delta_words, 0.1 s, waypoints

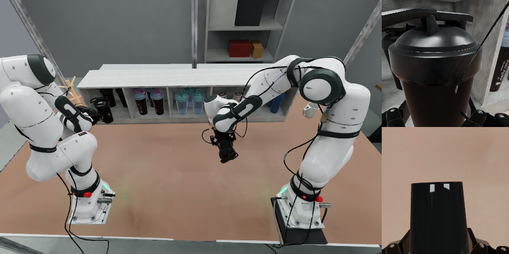R 204 866 708, 33 94 -11, 94 -33 2, 77. L -586 800 960, 35 27 90, 93 -3 -36, 77. Camera 967, -1 70 71, 100 1 0

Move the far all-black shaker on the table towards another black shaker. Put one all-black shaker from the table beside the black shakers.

R left 21 down 7 near 2 tipnear 1 cw 1 close 41 L right 21 down 11 near 18 tipaway 0 close 39
